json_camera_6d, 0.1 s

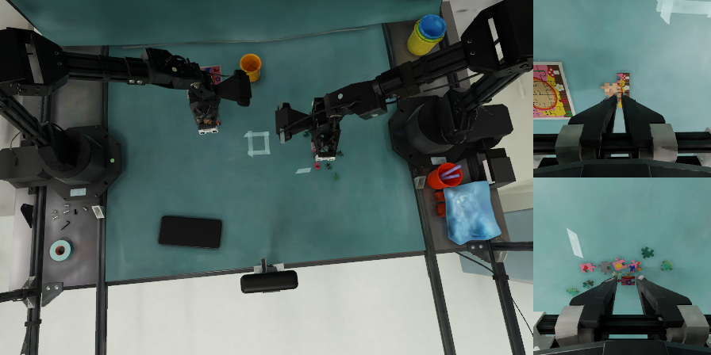R 141 -100 859, 1 21 98, -3 -98 21, 23. L -155 -170 880, 0 22 97, 13 97 -22, 4. Camera 861, -1 -21 -98
{"right": {"position": [0.141, -0.100, 0.859], "rotation": [-0.999, 0.035, -0.001, -0.034, -0.977, 0.212], "gripper": 0.023}, "left": {"position": [-0.155, -0.170, 0.880], "rotation": [0.991, -0.131, 0.026, 0.134, 0.966, -0.221], "gripper": 0.004}}

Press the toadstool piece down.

{"right": {"position": [0.141, -0.100, 0.859], "rotation": [-0.999, 0.035, -0.001, -0.034, -0.977, 0.212], "gripper": 0.019}, "left": {"position": [-0.138, -0.166, 0.886], "rotation": [0.994, -0.106, 0.012, 0.106, 0.970, -0.220], "gripper": 0.004}}
